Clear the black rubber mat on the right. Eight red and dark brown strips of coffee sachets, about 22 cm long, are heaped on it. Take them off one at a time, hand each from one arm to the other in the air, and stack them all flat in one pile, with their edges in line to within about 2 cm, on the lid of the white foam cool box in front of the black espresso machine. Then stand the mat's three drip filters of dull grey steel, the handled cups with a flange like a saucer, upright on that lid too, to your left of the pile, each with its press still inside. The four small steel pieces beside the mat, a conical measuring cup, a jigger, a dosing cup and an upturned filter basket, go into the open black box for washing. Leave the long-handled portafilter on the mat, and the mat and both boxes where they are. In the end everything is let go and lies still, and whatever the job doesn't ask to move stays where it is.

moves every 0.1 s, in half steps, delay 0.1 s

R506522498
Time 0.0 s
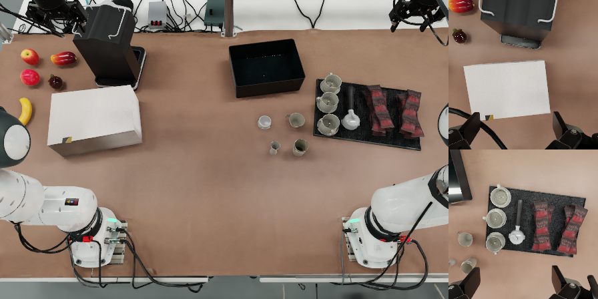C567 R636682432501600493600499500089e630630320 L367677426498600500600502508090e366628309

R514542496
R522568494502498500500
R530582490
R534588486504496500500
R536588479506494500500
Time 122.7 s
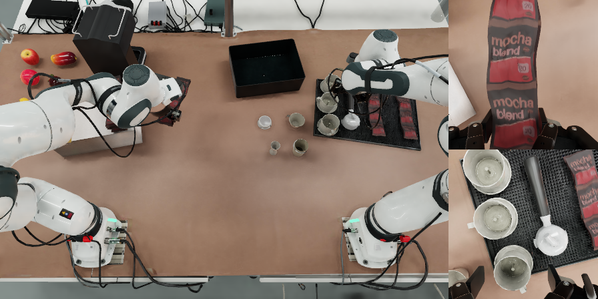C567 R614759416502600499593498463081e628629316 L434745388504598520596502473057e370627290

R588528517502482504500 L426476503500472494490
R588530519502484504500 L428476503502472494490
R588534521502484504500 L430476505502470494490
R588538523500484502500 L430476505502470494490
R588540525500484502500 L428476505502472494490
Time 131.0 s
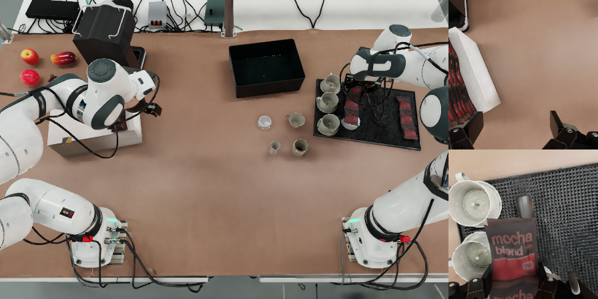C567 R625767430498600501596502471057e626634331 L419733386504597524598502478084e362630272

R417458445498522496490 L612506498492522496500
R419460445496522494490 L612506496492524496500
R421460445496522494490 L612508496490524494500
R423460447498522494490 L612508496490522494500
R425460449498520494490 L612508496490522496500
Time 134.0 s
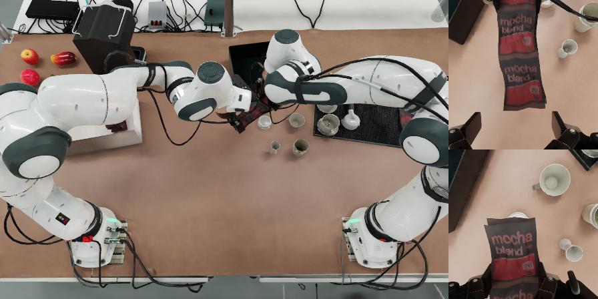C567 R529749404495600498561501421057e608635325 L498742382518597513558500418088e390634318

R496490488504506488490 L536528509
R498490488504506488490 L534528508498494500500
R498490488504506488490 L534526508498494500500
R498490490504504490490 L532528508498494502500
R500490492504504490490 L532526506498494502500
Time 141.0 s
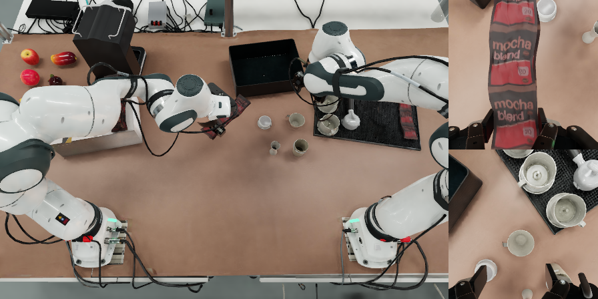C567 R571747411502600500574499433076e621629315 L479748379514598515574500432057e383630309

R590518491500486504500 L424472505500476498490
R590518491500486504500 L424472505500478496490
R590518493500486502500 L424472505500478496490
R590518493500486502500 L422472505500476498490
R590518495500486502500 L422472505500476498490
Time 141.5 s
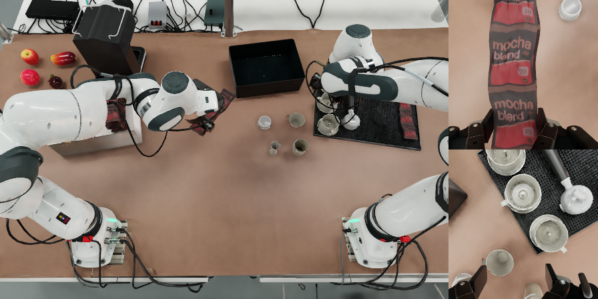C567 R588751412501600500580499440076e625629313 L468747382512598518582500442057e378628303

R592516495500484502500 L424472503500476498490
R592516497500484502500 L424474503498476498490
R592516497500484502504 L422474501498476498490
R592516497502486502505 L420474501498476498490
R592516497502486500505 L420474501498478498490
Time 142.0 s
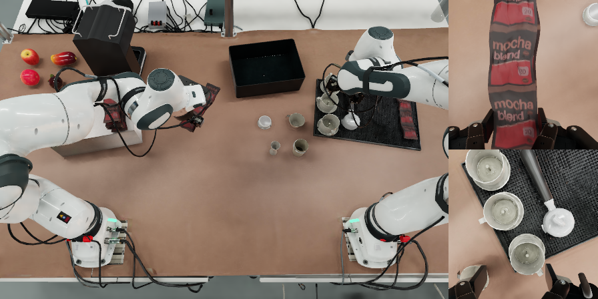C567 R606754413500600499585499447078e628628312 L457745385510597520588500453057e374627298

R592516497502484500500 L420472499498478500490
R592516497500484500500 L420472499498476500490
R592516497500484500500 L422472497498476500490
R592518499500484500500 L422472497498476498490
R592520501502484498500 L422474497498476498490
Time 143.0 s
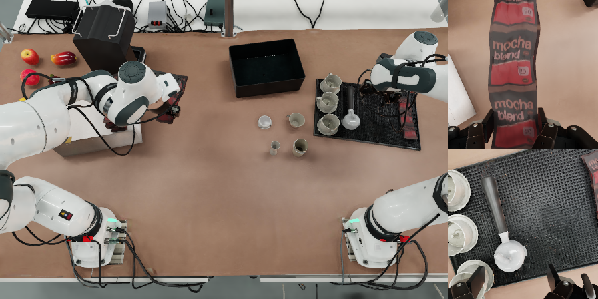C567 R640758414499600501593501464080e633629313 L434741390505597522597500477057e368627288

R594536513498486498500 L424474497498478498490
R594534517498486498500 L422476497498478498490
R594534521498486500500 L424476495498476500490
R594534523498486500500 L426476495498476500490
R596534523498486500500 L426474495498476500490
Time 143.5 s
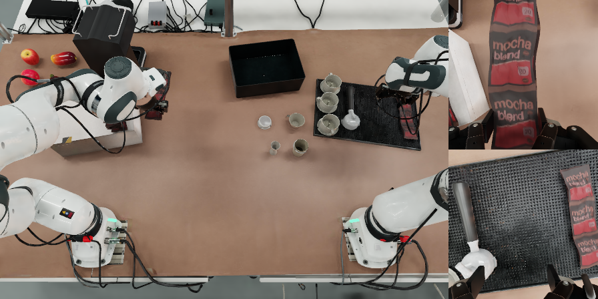C567 R657762414500600501596501473080e635630317 L423740393503597523599500490057e366627284

R598534523496486498500 L424474495498478500490
R598534521496486498500 L424474497500478500490
R598536523496486498500 L424474497500478500490
R596536521498486500500 L424476495500478500490
R572530519498490500500 L440478491500484500490
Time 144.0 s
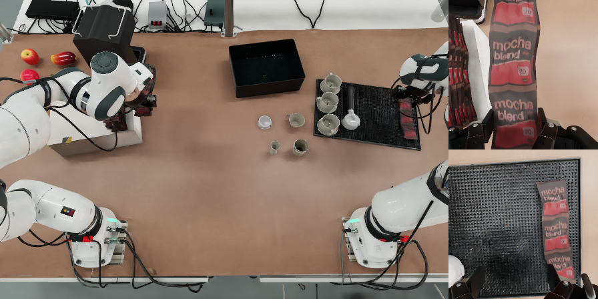C567 R674765416500600501598500482080e636632324 L413738395500597523600499503057e365628281

R564530519498492500500 L446478491500484500490
R556526519498492500500 L450480489500486502490
R552526519498492500500 L452480489498486502490
R548524517498494500500 L456480489498490502490
R542524515498494500500 L460482489500490502490
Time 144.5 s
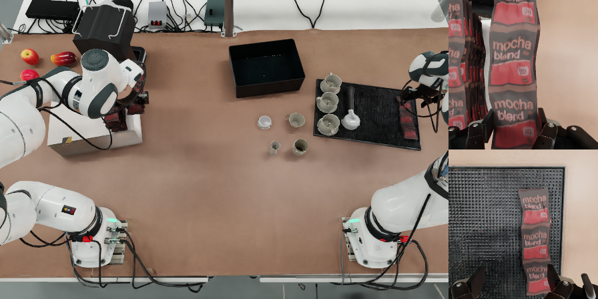C567 R685767417500600501599500488080e638634330 L406737396499597522599498511057e365628279

R536522513 L464480489500492502490
R530522512 L466482488500492502490
R528520512496496500500 L466482488500494502490
R528520512 L466482488500494502490
R526520510 L466482488500494504490
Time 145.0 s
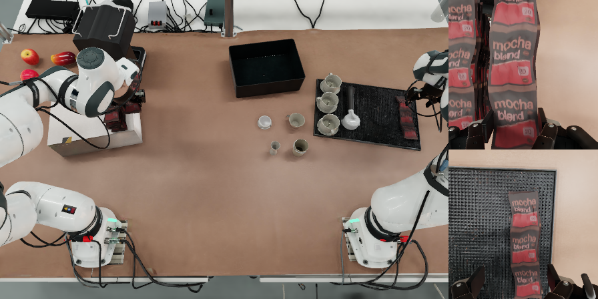C567 R690768418501600501600499490080e639635333 L403737397499597522599498515057e365628278

R524520510496496502500 L468482488500494504490
R518520508 L472482486
R512518506 L474482486
R508518506 L476484486
R504516506 L478484486
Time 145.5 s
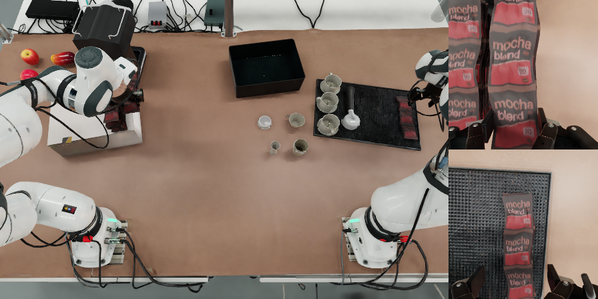C567 R693769418501600501600499492080e639636334 L402736397499597522599498516057e365628278

R504516506 L478484486
R504516506 L480484488
R504514506 L486488490
R504512504 L494494494
R500506504
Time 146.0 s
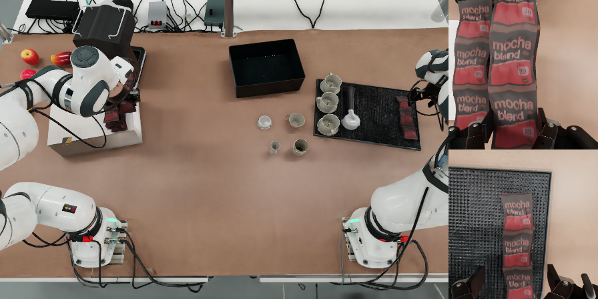C567 R694770419500600500600500492080e639637336 L399734395497597522598499518057e365629275

L502504500
R496498500 L504504502
R496494498 L504504504
R498494498 L504502506
R498494498 L504502506
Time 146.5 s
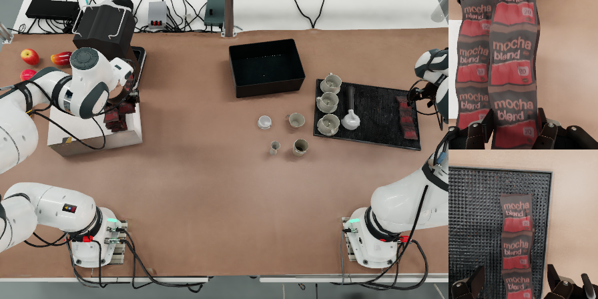C567 R694772419500600499600500493080e640638338 L399734395496597523598500518057e365629273

R496494498 L504502506
R496496498 L504502506
R496496498 L504502506
R496496496 L504502506
R498514510 L484504502
R498532522 L464504497
R501556536 L440504493
R509578548 L420506487
R519598554 L416514481
R525612554500500494500 L418520475502504500490
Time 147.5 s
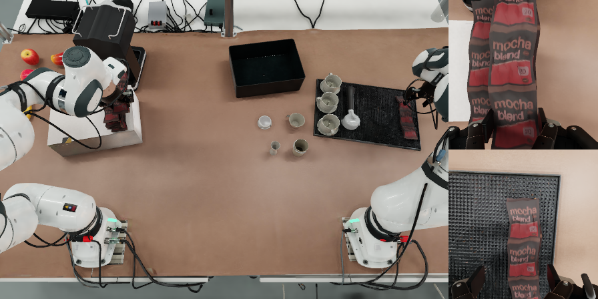C567 R692775423497600500600503492080e640640341 L391735395496598521598500518057e365629273

R525604542500500494500 L442522475
R524590528500500494500 L466524480506504500490
R522570518500500494500 L484524486508502500490
R518552514 L492522488508502500490
R516534514 L494514490506502500490
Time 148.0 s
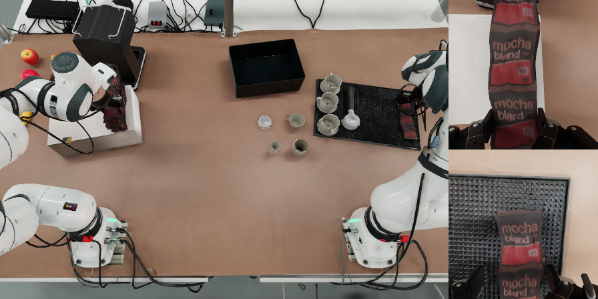C567 R693790427498600499600502491080e642649352 L383740394497598520599500517057e364630272

R514524512 L494510488
R514518512 L494508488
R514516510 L494506488
R514516510 L494506488
R514518508 L494506488
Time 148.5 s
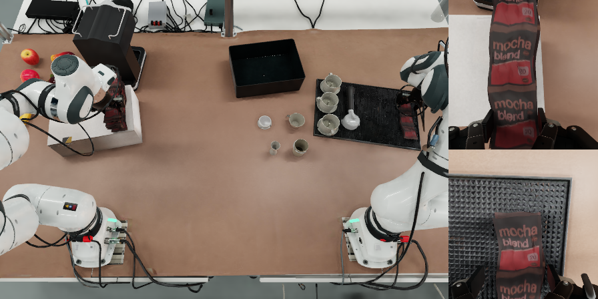C567 R693792428498600499600502491080e642650353 L383741394497598521599500517057e364630272

R512516508502498496460 L494506488502500500528
R508514506500498496460 L494504488502500500528
R504508504500500498460 L494504490500500500528
R502500502500500500460 L496500494500500500520
R500496502500500500460 L500480502502500498507
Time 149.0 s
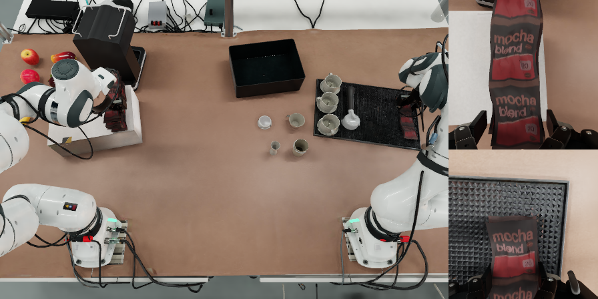C567 R695794428500600500600500492057e642651355 L382743392496598521599500517081e364630271

R500496502500500500460 L502462506
R500472502500500500460 L504444506
R500450502 L504432504
R500420500 L516426500498504500500
R498396494 L528426500496508500500
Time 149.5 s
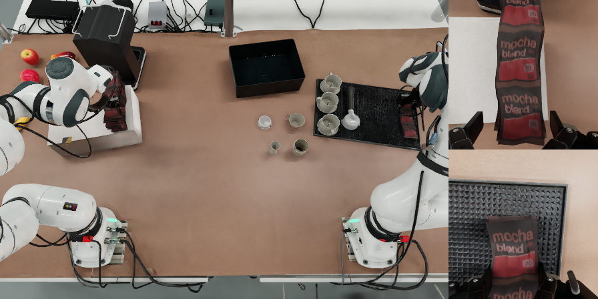C567 R695792430500600501600500492057e642651354 L381737392496597524599499517084e363631267

R488378484 L550444497496512498500
R480368476 L568462495496516498500
R456378469496506500490 L582482491494520498500
R435392463494512498490 L588492489492520498500
R413420455494516498490 L590496489492520498500
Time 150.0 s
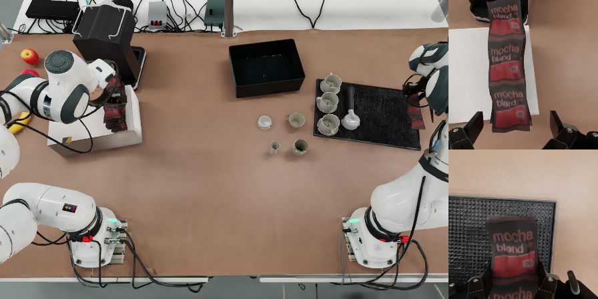C567 R694776433499600503600501492057e640645348 L387730391497597526600501509084e361633263

R399442449492518498490 L592498491492520496500
R393458444494518498490 L594500493492520496500
R395464443494518498490 L596502495490520494500
R399466445494518498490 L598506499490520494500
R401464449496518498490 L600508501490522494500
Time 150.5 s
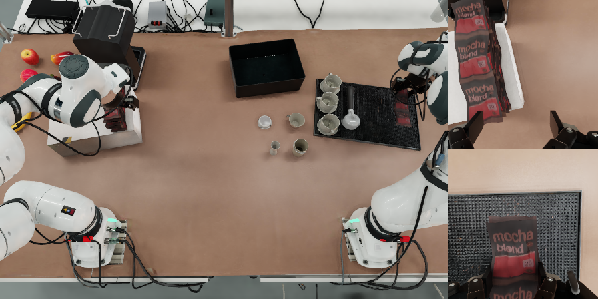C567 R677770431499600501599501484057e635639339 L399729389499596527600502498084e360633263

R403462451498518498490 L602510503490522496500
R401462453498518496490 L604512503490522496500
R401462453500518496490 L606512505490520494500
R399464455500518496490 L608512506490520494500
R399464455500518498490 L608512504490520494500
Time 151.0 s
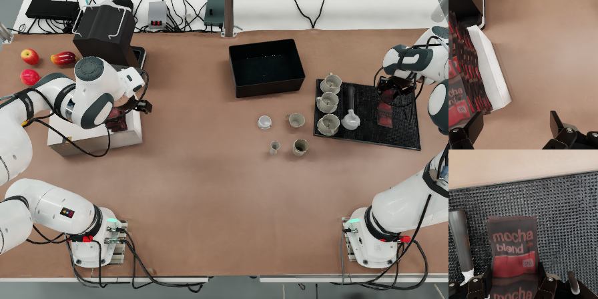C567 R659767428499600500597501474057e632635333 L411730387502597526599502485084e359632267

R401466455500518496490 L608514504490520494500
R405466455500518496490 L608514502490522494500
R405466455500518496490 L608514502490522494500
R405466455500518496490 L608514500490522496500
R407466455500518496490 L610514500490520496500
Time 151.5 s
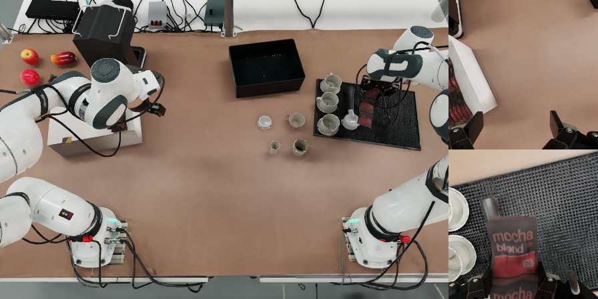C567 R640764426498600500594501465057e629632327 L423731386504597526596503473084e361630272

R409466455500518496490 L610516498490520496500
R411466453500518496490 L612516498488520494500
R411466453500518496490 L610518498488522494500
R413466453500518494490 L610518498488522494500
R415466453500518494490 L612518496488520494500
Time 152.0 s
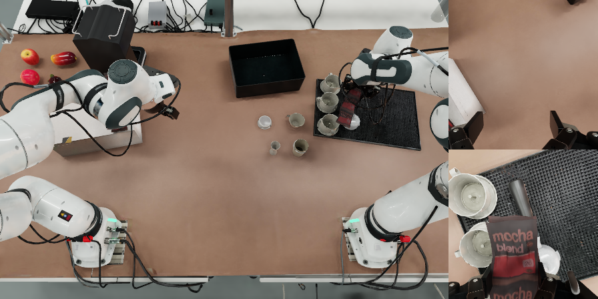C567 R621762424498600500590502456057e627631323 L436731385507597525592503462084e363628279

R415466453498518494490 L612518494488520496500
R417466453498518494490 L614518494488520496500
R419466453498518494490 L614518494490522496500
R421464455498518494490 L612520494490522496500
R421464457498518494490 L610520494490522496500
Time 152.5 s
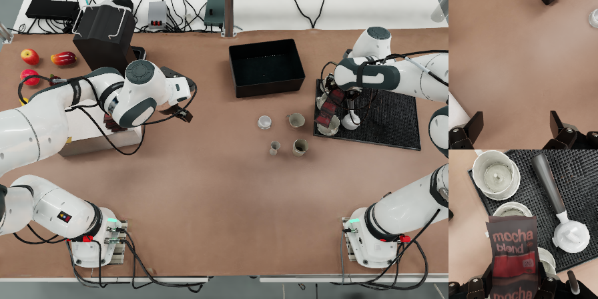C567 R602760420497600500585503447057e624631321 L448732384510597523587503451084e367627285

R423462461498518492490 L610520494490520496504
R423462463498518492490 L610520494490520496500
R422462467500518492490 L610520494490520498500
R422464469500518492490 L608522494490522498500
R424466469500518492490 L608522494490522498500
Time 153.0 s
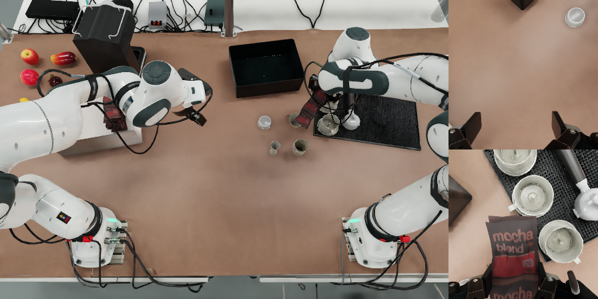C567 R584757417496600500580503440057e622630320 L461733382513597521581502441088e371627292

R424468471498518492490 L608524494492522500500
R424470475498518490490 L608524496492522500500
R424474477498520490490 L608524494492522500500
R422478481500520490490 L608524494492522500500
R422482485500520490490 L608524494492522500500
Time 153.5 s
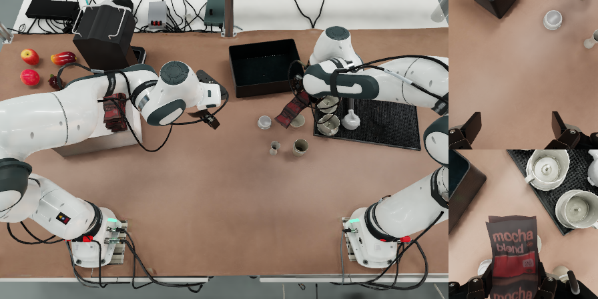C567 R566752413496600500574503432057e619631319 L474733381515597519573502432088e377627299

R422484487500518490490 L606524491492522500500
R422484487500518490490 L606526491490522500500
R422482489500518488490 L604532493490520500500
R422482489500518488490 L604536495490518500500
R422482485500518488490 L598548501490514502500
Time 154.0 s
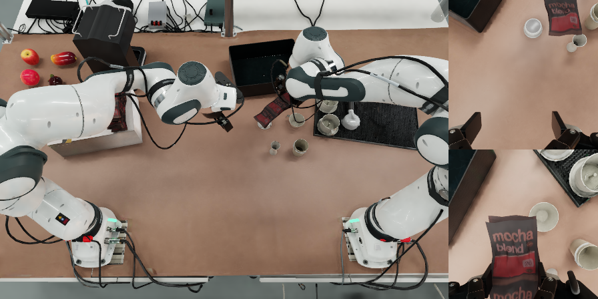C567 R548750410495600500567503426057e614632321 L487734380518597517564502423088e382629307

R426484483500516488490 L592556505490512502500
R452488487502514488490 L576550503490508502500
R462490485502510488490 L568552505490504500500
R470490484502510490490 L560550507492502500500
R474490482502508490490 L556548507492500500500
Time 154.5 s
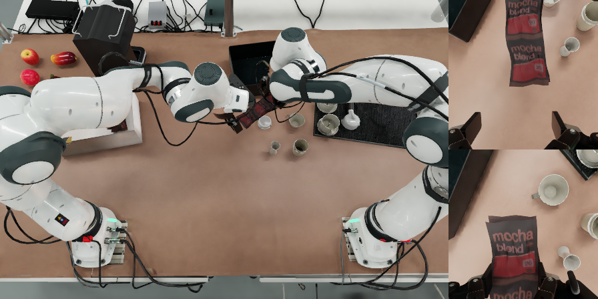C567 R534749406496600499562502422057e609634324 L495740382517597515559502419088e388632315

R480488484502508490490 L554544505492500498500
R484488484504506488490 L552540503492498498500
R490490486504506488490 L548538501494498498500
R494490486504506488490 L546534501494496498500
R498492488504506488490 L544534499494496498500
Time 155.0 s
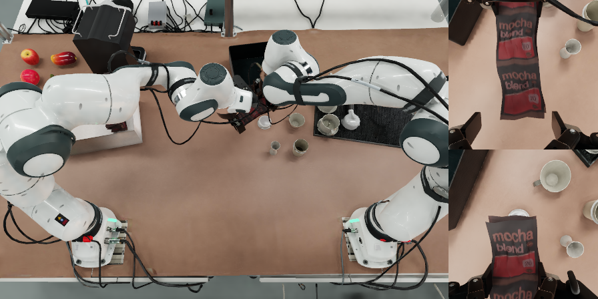C567 R527748403495600498561502421057e607635325 L498744383517597514557502418088e391634319

R500492488504504490490 L542532499494494498500
R500492490504504490490 L542534501494494498500
R500492490504504490490 L542534501494494498500
R502490492504506490490 L540532499494494498500
R506492496504506490490 L540530497492494498500
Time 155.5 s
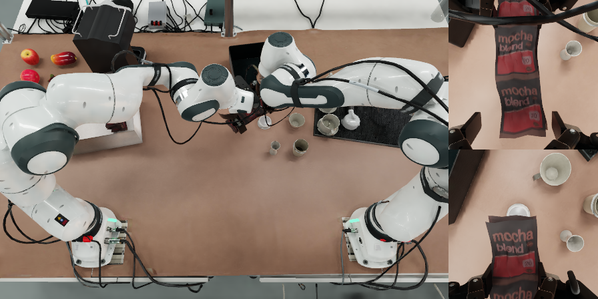C567 R525749401495600498561501421057e607635324 L499745384518597515557502418088e392635320

R510492498504506490490 L538526495492494498500
R512492500504504488490 L536524495494494498500
R514492500504504488490 L536524495494494500500
R514492500504504488490 L534524494494496500500
R510492500504504492490 L530526494494496500500
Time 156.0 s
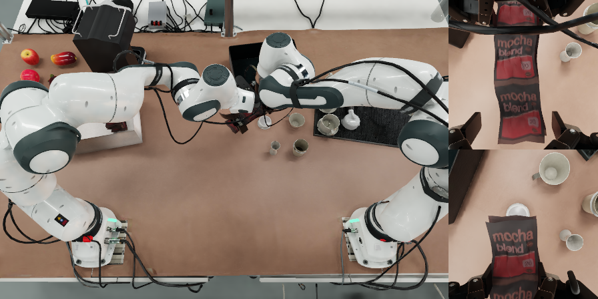C567 R525748401497600499561501421057e606635324 L501746384518597514558501419088e393636321

R508494500502504494490 L520524496494498500500
R506496500 L510518500
R506496500 L500508502
R504498500 L496498502
L494492498
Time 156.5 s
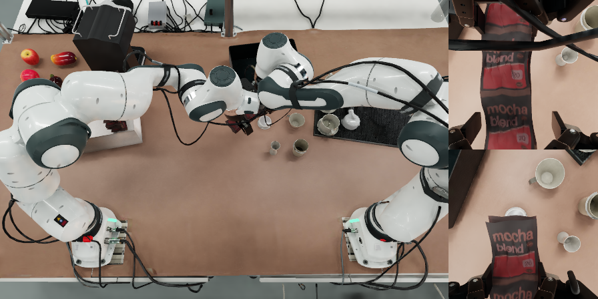C567 R525748401501600500559499419057e606635324 L505750384518598512559498419088e396639325

L492490496
L492492494
L490494494
L490494494
L490494494
L492494494
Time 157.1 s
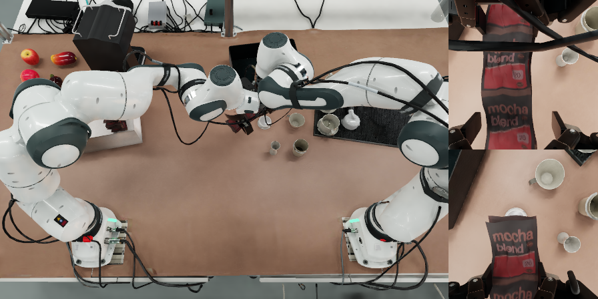C567 R526748401501600500559499419057e606635324 L505749384518598512559499419088e396639325

L492496494
L494500496
L494504496
L496504498
hold
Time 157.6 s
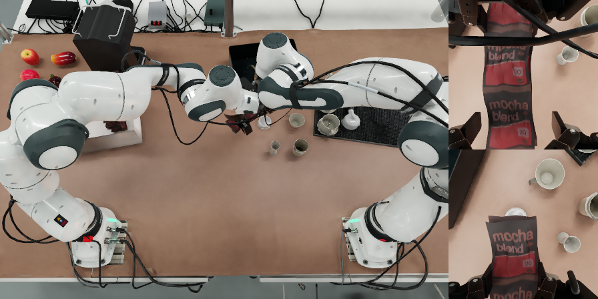C567 R525748401501600500559499419057e606635324 L504748384518598512559499419088e396638324

hold
L504500502
L504498502
L504498502
L504498502
L504500502
L504500502
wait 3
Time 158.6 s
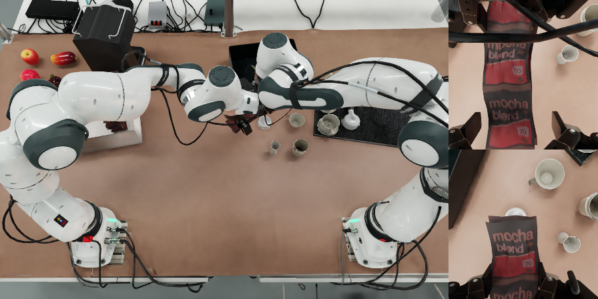C567 R526748401501600500559499419057e606635324 L504748384518598512559499419088e395638324

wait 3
L498504504
L496506508
L496506508
L498506506
L500506502
L502506500
L502506498500502500460
